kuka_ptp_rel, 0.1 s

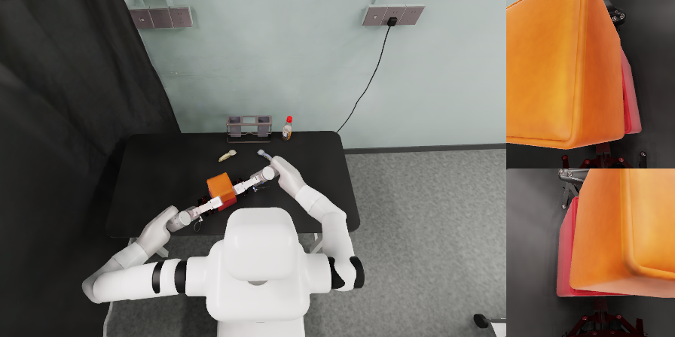R joints 52 13 -66 -57 -6 -13 56, 456 85 25, -3 69 -72, 80 45 40, 0. L joints 2 64 34 -114 -10 26 -13, 387 202 25, 57 -39 -72, -80 -44 -40, 0. Camera -111 23 1227, 50 -2 -87, -3 -100 1

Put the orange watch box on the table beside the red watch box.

R: PTP_REL {A1 0.16, A2 1.74, A3 0.77, A4 -3.33, A5 0.79, A6 2.99, A7 0.97}
L: PTP_REL {A1 0.23, A2 2.59, A3 -1.49, A4 -1.34, A5 -1.54, A6 -0.28, A7 -1.06}
